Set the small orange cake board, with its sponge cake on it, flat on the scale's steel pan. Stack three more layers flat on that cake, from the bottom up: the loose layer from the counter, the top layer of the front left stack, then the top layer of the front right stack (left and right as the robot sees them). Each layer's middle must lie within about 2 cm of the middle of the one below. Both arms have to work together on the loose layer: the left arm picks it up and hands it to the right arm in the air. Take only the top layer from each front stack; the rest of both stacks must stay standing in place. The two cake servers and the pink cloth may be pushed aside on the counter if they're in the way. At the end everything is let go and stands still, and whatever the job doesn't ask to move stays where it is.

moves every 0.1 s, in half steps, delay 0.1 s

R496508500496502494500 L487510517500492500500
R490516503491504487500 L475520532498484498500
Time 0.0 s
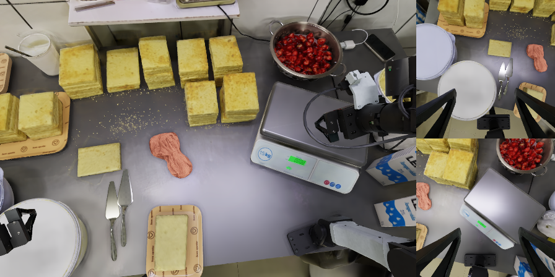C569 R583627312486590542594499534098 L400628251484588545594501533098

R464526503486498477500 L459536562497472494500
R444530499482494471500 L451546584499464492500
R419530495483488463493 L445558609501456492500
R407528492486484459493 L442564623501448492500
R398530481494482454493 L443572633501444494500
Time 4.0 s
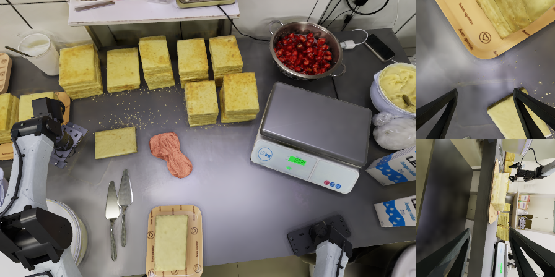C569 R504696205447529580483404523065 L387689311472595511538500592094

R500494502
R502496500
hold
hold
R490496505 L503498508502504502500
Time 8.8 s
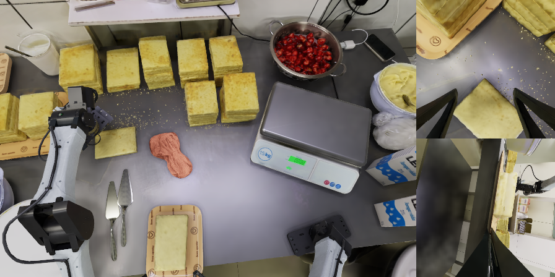C569 R497700215446528580481404520002 L403688328466590527558498581094

R504452502 L500544496496500500500
R502426502502500498499 L498540502500500500500
R498402500 L497530510502500500500
R496384498504498506499 L498542504498500500500
R494382503511498507499 L497530510
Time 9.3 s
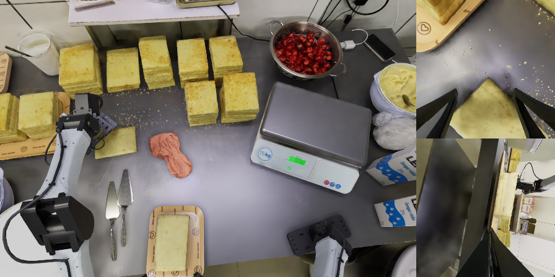C569 R497696214449535579477406527002 L403697326466591524558500581094

R497382508517496511499 L495520516502500500500
R495394512521494512499 L497512516
R495408512521492514499 L495498516
R493420511521492514499 L497496514
R493428511523492514499 L497498514
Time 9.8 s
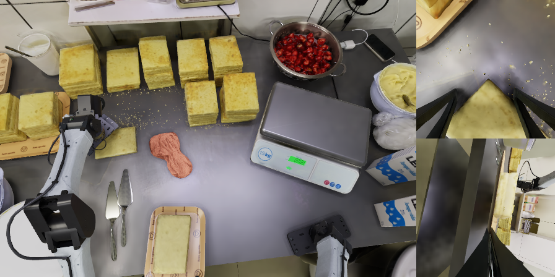C569 R498688213451539578477408532002 L403700326466591522558501581094

R493432513525492512499 L497498514
R493434513525492512499 L497498514
R493432513525492512499 L497496512
R491436511523492512499 L497496508
R489444511523494512499 L498498504
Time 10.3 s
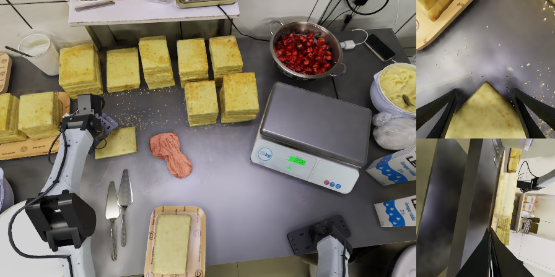C569 R498686213451540578477408532002 L403700328466591524558500581094

R489456509523494512499
R489468507521494512499
R486474503517494513499
R486480501513496511499
R490486501509496509499
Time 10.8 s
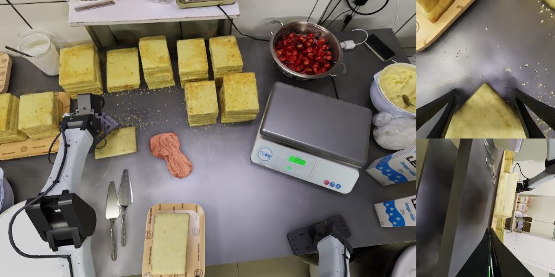C569 R498681215449533579478406525002 L403699328466591524558500581094

R494492499506498505499
R496498498
hold
hold
hold
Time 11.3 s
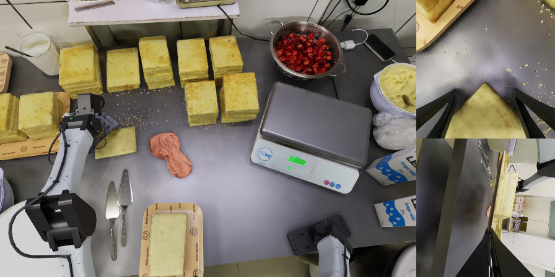C569 R497679215447529580481404522002 L402699328466591524558500581094

hold
hold
hold
hold
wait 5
R505500514504502498499 L515492491497502494500
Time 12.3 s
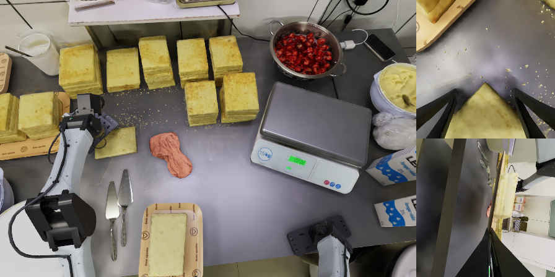C569 R497679215447529580481404523002 L402699328466591524558500581094

R512496525506502496499 L530484479495502490500
R519478553506508496499 L554480475491516487500
R527462580505512494499 L574474472489528485500
R531436604504518496499 L590472474489544485500
R532408614500520500499 L607470483491556485500
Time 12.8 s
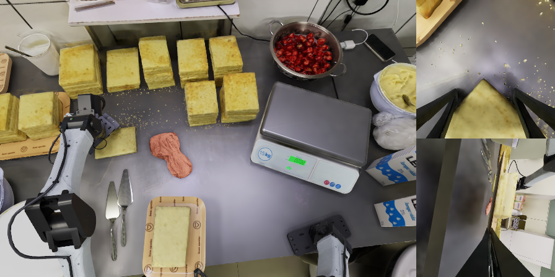C569 R499680221452528583479404520002 L405700327470592524562500578094

R534396614498522502499 L615468488493562487500
R540400613500520500499 L616468492495566490500
R550412612502522496499 L614468490497566492500
R556422612503522492499 L611468489499568494500
R563428609501526494499 L609470483501566494500
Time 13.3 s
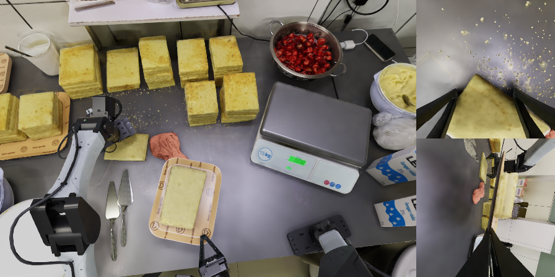C569 R503663244466528590486404525002 L421700326483595527585501552094

R569430609500528496499 L609470479504566496500
R577434606500530498499 L608470473504564496500
R583438603498532502499 L610470469504562496500
R589444601498534502499 L605472459503556494500
R592448597498534502499 L600472453503550494500
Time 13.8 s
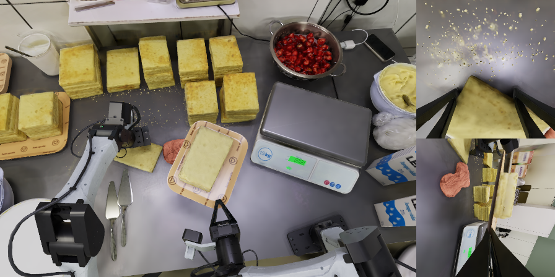C569 R513652265486528595491404527002 L437700323493595530598501519094

R598458594498536502499 L593474442503542494500
R602466592498536502499 L587476436503534494500
R606480589498538502499 L582476429503528492500
R608488585498540502499 L578478427501522492500
R607502579499540506499 L570480424501514492500
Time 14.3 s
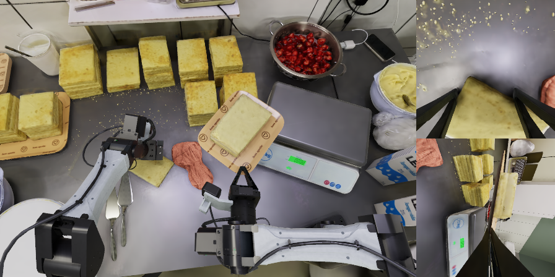C569 R529645285512528595500404528002 L450700313499595531600501497093

R605510573499540512499 L564480422501506494500
R610518567499542512499 L557482417501502494500
R610522563501544516499 L553482417
R613528557501546514499 L547482416502496498500
R615534550501546512499 L543482416
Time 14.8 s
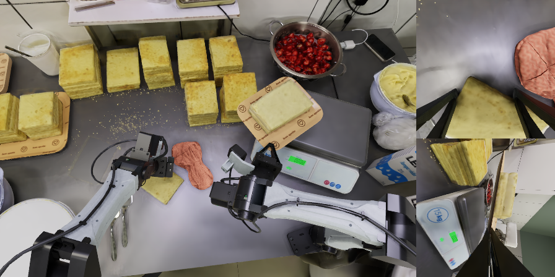C569 R550648302541528587508404527002 L460700299502595530600500491093

R614540543501546508499 L543482416
R612546539498546504499 L541484414
R597536528498542504499 L539484414502494498500
R584530521498536502499 L539484414502494498500
R557526511498524502499 L537486415502494498500
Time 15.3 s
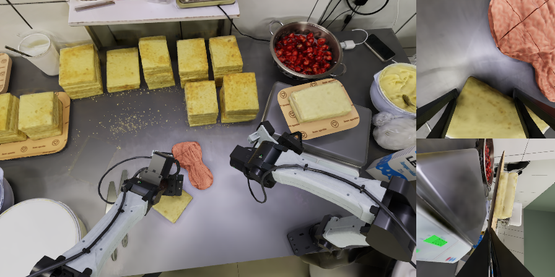C569 R572653312567527570517404522002 L468700285502595530600501491093

R538520503496516502499 L537486415502494498500
R520518496496508502499 L535486415502494498500
R512518495 L535488415502494498500
R507518493 L531488419
R507518493 L527490421502496498500
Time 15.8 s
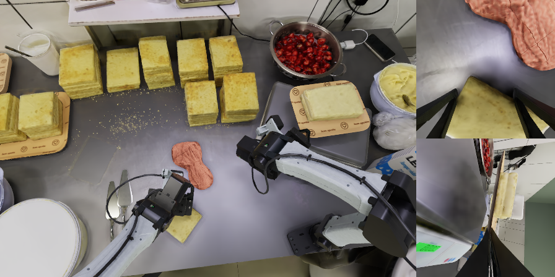C569 R577653314572527564519404520002 L477699270502595530599501490093

R507518493 L524490426
R507518493 L520490428500498498500
R507518493 L518492430
R506514496 L516492430500498500500
R502510496 L512494429498500500500
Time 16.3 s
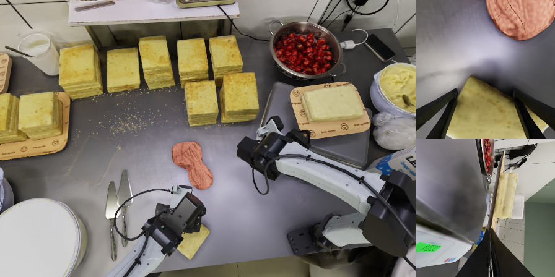C569 R578654314572527564518404520002 L484699259503595530599501487093

R500506496 L512494427
R500504496 L512496429496502500500
L516496430496504500500
L511496439496504502500
L506496447496504502500
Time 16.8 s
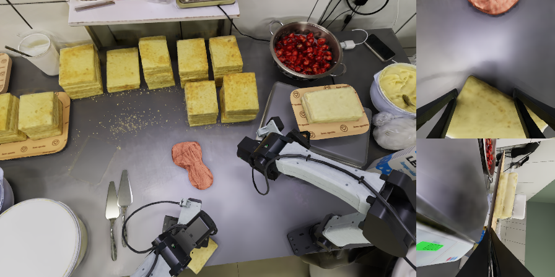C569 R578655313572529563520404521002 L491699250506595530598499482093

L493496460
L486496471
L482496473
L480496476
L480496476
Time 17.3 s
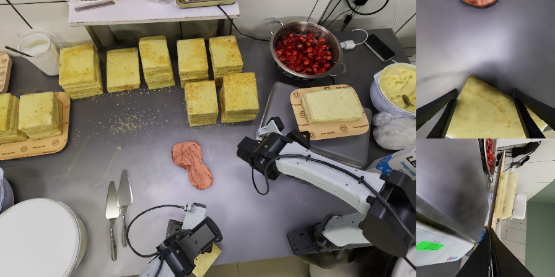C569 R578655313572529563520404521002 L493699247507595530598499480093

L480496476
L482496477
L487496485
L491498493
L496500496
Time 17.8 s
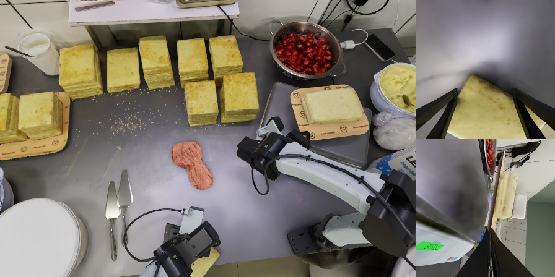C569 R578655313572529563520404521002 L491699245506595529598499481093

hold
hold
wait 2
R498510502498496496499 L503486514500502500500
R494522504498492496499 L508472525500506500500
R494542503497490494499 L507452534498506502505
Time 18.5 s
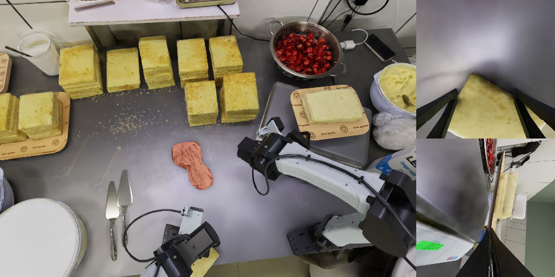C569 R578656313573529562520404521002 L491699244505596529598500481093

R488552505500488498499 L507432540498506500505
R488554505504490502499 L503412530500502502500
R487554507506490505499 L493400513498502504500
R485546507508492505499 L487408485502504520500
R485538509506494503499 L481422465503504534500
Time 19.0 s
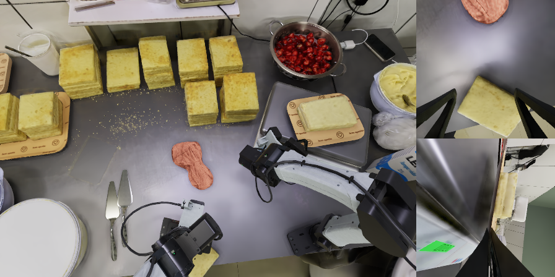C569 R581667311572529563515405527002 L490686248502596528598503481097

R483524511506494503499 L474452436507514558493
R485516509504494502499 L469472416508520576493
R487510509504494502499 L467480420519528583491
R487508509504496502499 L466482431529532582494
R485508507 L461482445539538577492
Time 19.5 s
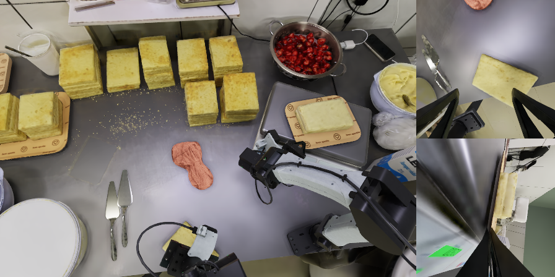C569 R581670311571529564515405526002 L489678232475590536586538465088

R487508507 L460484455544542575495
R487504507502496502514 L467490465550546568493
R487502507502496502507 L473494468554550564495
R488504505500498504508 L492492473555556556493
R490512501497500508500 L508490473556560547495
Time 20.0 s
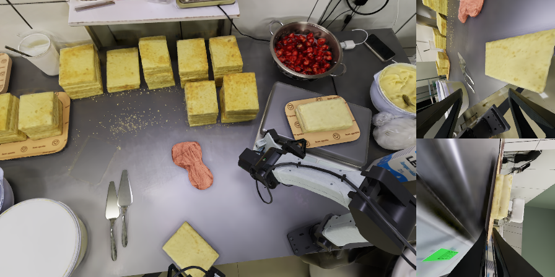C569 R580669312570524567512403523011 L485677220462566565553573457077

R492516499493502511507 L520494470556566543493
R492518499493502511500 L527496466556568539495
R492520499491502511500 L536500457553570534494
R492522497491502513500 L542506450549572530500
R492522497491502513500 L534534455538558523495
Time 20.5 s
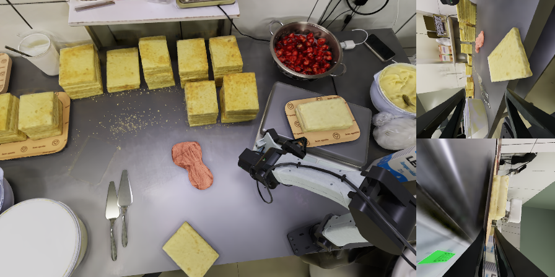C569 R580668312570521568509403521016 L490679211486533593516594469067

R492522497491504513500 L523562464528544520500
R492522497491504513500 L513578483517524513500
R494522497491504513500 L506586496510510505500
R494520497493504513500 L506562501
R494516497493502511500 L506542499
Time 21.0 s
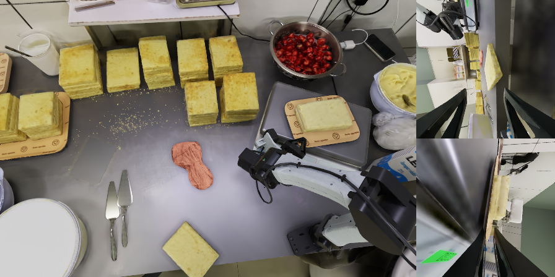C569 R580668312570523568510403522016 L494689204511517598497599483063

R496510498495502506500 L508520499
R496508498 L508514499
R498508498 L508512499
R500506498 L506512499
R502506498 L506512499
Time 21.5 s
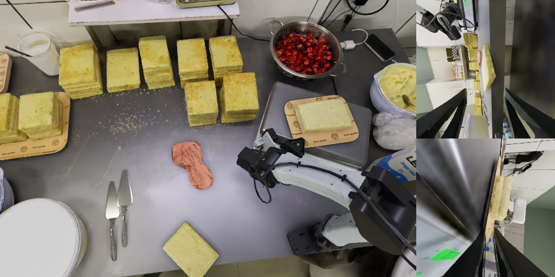C569 R579669312570526567514404524016 L494693204512517598499599483063

R502506498 L506512501
R502506498 L504508502
R502506498
R502506498
R500506498
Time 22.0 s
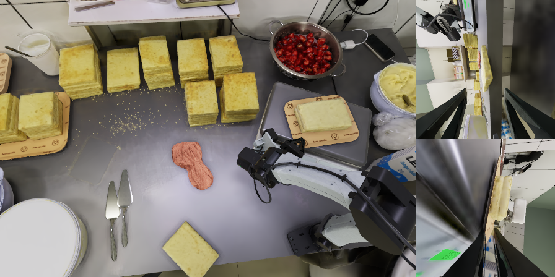C569 R579669312570526567514404524016 L495694203512516598498599484063

R502506498
R502506498
R500506498
R502506498 L501500514500502504500
R502506498 L506502526501502506500
R500506498 L511504537498504502500
R500504498 L514502541498504498500
R502504498 L514502541498506496495
L519500539497506492495
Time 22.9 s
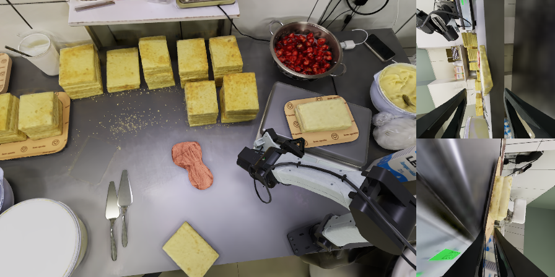C569 R579669312570526567514404524016 L496696210510515598496599485061

L515502537497506494500
L511506535500506496500
L508504523500506496500
L509502511499504494500
L512496501499504492500
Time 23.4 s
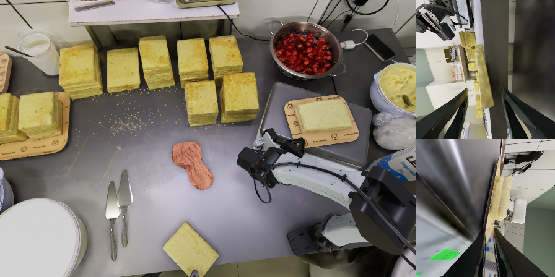C569 R579669312570526567514404524016 L496698217510516598494599484058

L510492499499504492500
L508490499499504494500
L508490499499504494500
L506490499499502492500
L504490500499502494500
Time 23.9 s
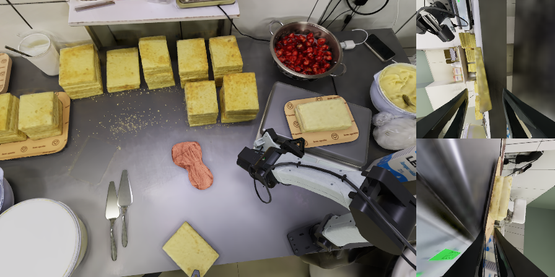C569 R579669312570526567514404524016 L497698217511516598495599484058

L502494500
hold
hold
hold
hold
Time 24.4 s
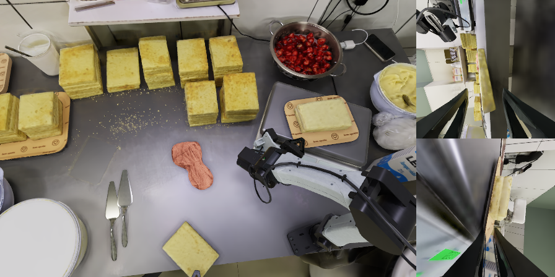C569 R579669312570526567514404524016 L497697217512516598497599484058

L498500500500500500495
L498500500500500500495
L500500500500500500490
L500500500500500498490
L502498500500500498490
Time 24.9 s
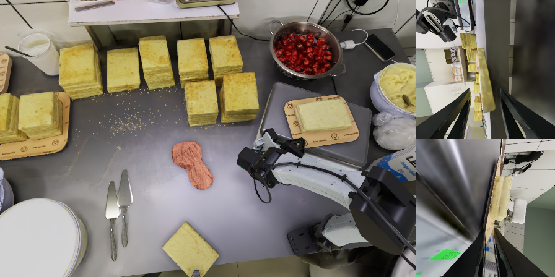C569 R579669312570526567514404524016 L497697217512516598497599484048

L500500500500500498490
L500500500500500500490
L500500500500500500490
L500500500500500500490
L500500500500500500490
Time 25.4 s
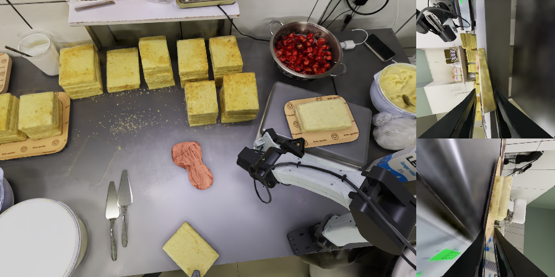C569 R579669312570526567514404524016 L497697217512516598497599484029

L500500500500500500490
L500500500500500500490
L500500500500500500490
L500500500500500500492
L500500500498500500494
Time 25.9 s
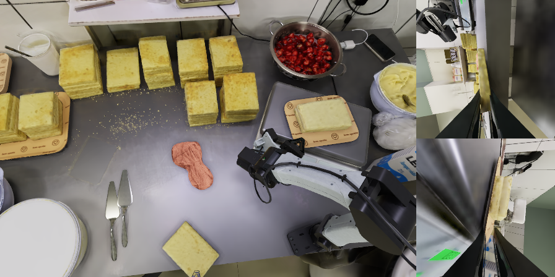C569 R579669312570526567514404524016 L497697217512516598497599485012

L498500500498500500495
L498504500498498500495
L498508498496496498495
L498510498496496498495
L498512498496496498495
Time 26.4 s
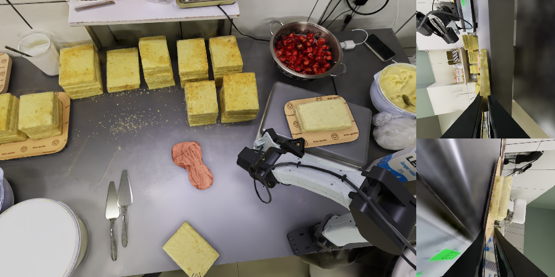C569 R579669312570526567514404524016 L497696218514514598496599486008

L498512498496496498505
L498512498496496498500
L496492498496496502500
L494476501499498510500
L498448502499500508500
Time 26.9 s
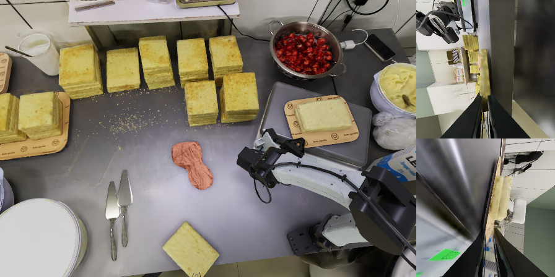C569 R579669312570526567514404524016 L497695218514514598496599486008

L502420502499502508500
R496500494500502502500 L511412511500506502500
R491496489500504504500 L516414521506514503500
R484494475498506504500 L510432525511516507500
R479492464494506501500 L512444523513516509500
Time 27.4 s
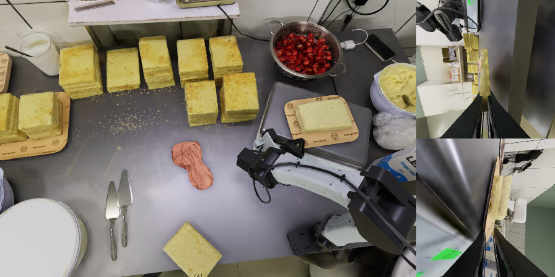C569 R578669312570526567515404522016 L499685219514522597504597478008

R474482458494506499500 L518452519517514507500
R477460464499504494500 L514454519519512506500
R480414480508500495500 L510456519516512505500
R485386491510496495500 L510456519516512503500
R479384494500486500500 L514456519514512501500
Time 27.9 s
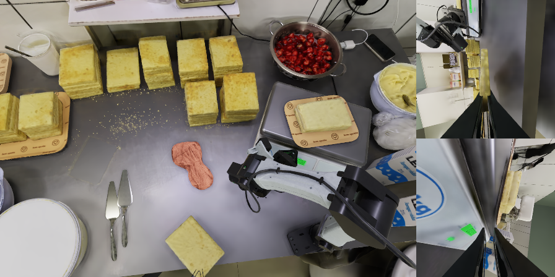C569 R573671303571535561521407530016 L500682222521523595499597476008

R473390494491476507500 L518458519512512499500
R449400488482454522511 L518452521512512497500
R427412486477438532511 L514448525514512495500
R406426486479422536512 L512444527513514493500
R397436489485416533507 L514442527513518493500
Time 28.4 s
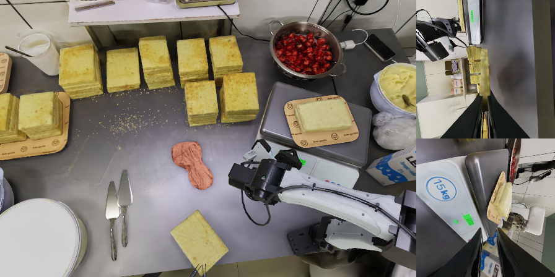C569 R564659298551555566530417546028 L502679226530523593495597478008

R389440491498410528509 L519432539513526493500
R387442492508410525506 L523422552515534491500
R389438491522412524509 L518416567513540491500
R389428491533416529506 L518414571513548491500
R399424489541424531508 L524408570513550489500
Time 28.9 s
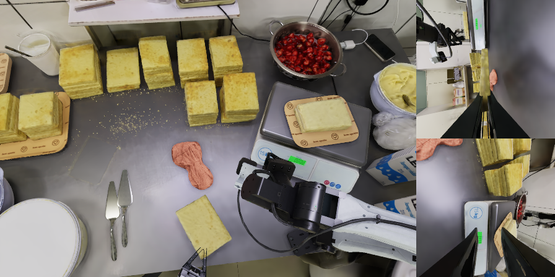C569 R545656291497568573514428568042 L503673238543522588493598479008

R407418488547430534505 L530408568513552489500
R416414485553438536506 L527414562513554491500
R426410482558444539500 L527408562513556489500
R438406479560450541506 L522416564511556489500
R448400478562456543505 L518428567509556491500
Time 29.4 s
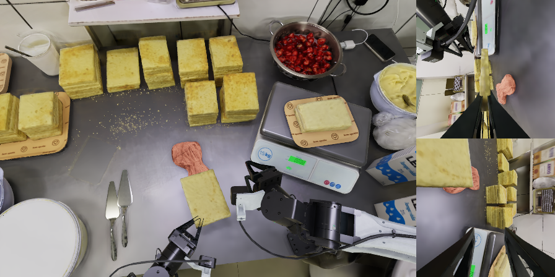C569 R532656284454553571493418557052 L501663257561521577494597478008

R460398477562462545506 L510430571511556491500
R468398475562466547500 L503432578511556489500
R480410482554474542500 L494426575515548489500
R487420489547482538500 L490420571519542488500
R494420501535494533500 L494428547523530492500
